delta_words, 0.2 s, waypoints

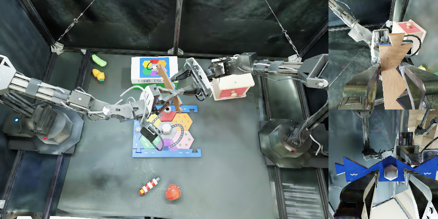R 41 630 371, -92 -2 -40, 40 -1 -92, 38. L 38 620 326, 89 30 36, -27 96 -11, 29. Camera 890, 1 91 41, 100 -1 0

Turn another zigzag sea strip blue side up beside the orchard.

R away 1 tipaway 0 close 38 L down 1 tipaway 0 close 29
